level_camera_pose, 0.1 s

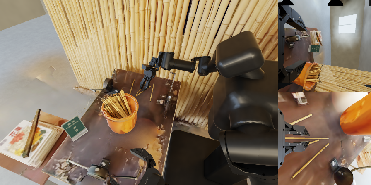R 33 803 818, -37 87 -34, -68 0 73, 22. L -75 550 168, -79 28 54, 56 -1 83, 108. Camera 840, 0 72 69, 100 0 0
R508701454463587466432500573022 L481638292421528554556499583108

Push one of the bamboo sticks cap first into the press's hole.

R508702454463587466432500573021
